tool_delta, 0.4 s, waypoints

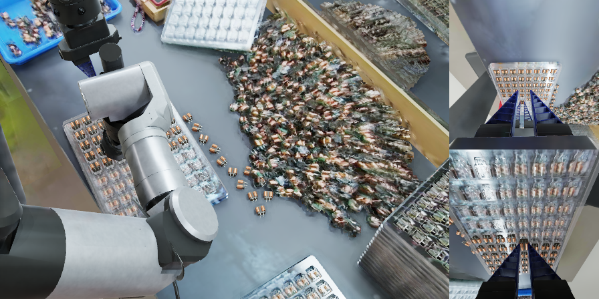R -190 861 526, -6 99 12, -88 0 -48, 18. L -261 787 676, 9 98 -15, 87 0 49, 28. Camera 914, 0 85 53, 100 0 0

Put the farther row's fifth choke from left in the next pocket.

R501500506500500500486 L500500500500500500499
